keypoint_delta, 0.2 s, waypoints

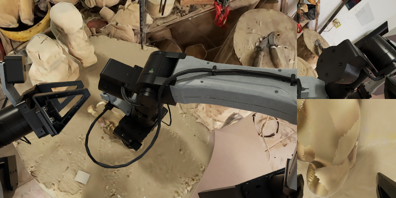R 53 566 171, -6 99 -13, 59 14 79, 81. L -73 388 190, 84 -10 53, 27 -78 -57, 92. Camera 615, 13 90 42, 99 -14 0

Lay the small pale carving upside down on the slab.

R503468503486498500490502507 L500500500501497497499503503
